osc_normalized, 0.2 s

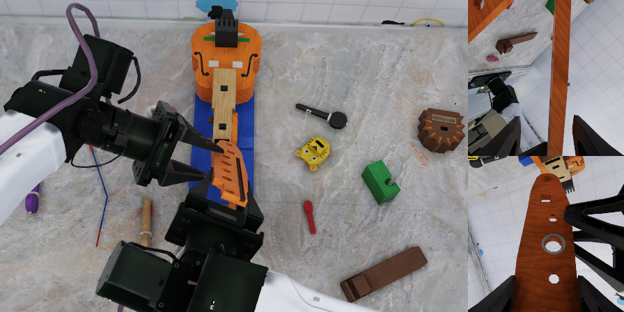R 266 5 261, 94 -17 -29, 25 93 27, 45. L 313 30 229, -8 -89 -46, 69 -38 62, 38. Camera 1 8 841, 47 -2 -88, 1 -100 2

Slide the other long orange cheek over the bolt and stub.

[0.000, 0.000, 0.000, 0.000, 0.000, 0.000, 1.00, -0.027, -0.041, -0.036, 0.008, 0.017, -0.018, 0.16]
